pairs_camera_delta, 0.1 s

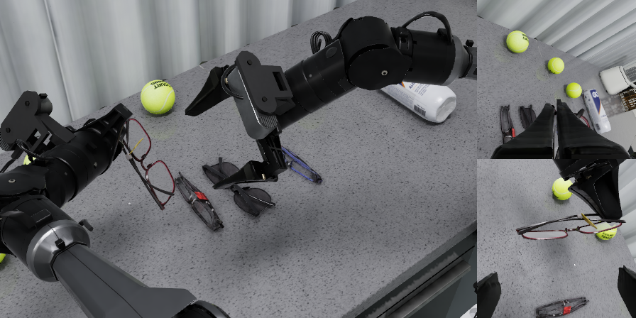R -34 -18 740, -77 45 46, -33 -89 31, 100. L -164 -37 782, 23 -38 90, 64 -64 -43, 2. Camera 724, 0 -74 -67

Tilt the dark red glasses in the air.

R: position x=-4 y=-3 z=-11 rotation rx=+4.1 ry=-0.5 rz=+1.5 | L: position x=+10 y=-11 z=-5 rotation rx=+4.4 ry=+6.2 rz=-3.1 grip=-2
